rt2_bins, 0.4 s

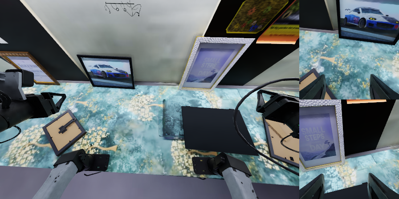R 222 -383 305, 90 -26 -36, -27 -96 2, 59. L 219 352 275, 77 10 -63, 11 -99 -1, 59. Camera 64 1 553, 48 2 -88, 2 -100 -1

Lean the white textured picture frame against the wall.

1 128 128 128 128 128 128 98 128 128 128 128 128 128 101
